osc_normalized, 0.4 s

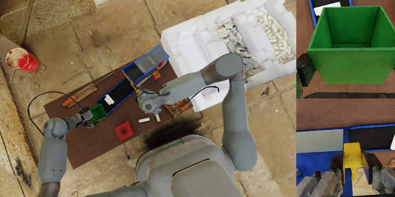R 422 50 358, 32 10 -94, -31 95 -1, 24. L 406 354 299, 6 -43 -90, -100 -10 -2, 88. Camera 275 58 1493, 8 -4 -100, -38 -92 0

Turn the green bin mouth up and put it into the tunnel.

[0.000, 0.000, 0.000, 0.000, 0.000, 0.000, 1.00, 0.181, -0.295, -0.017, -0.265, -0.020, 0.099, 0.06]
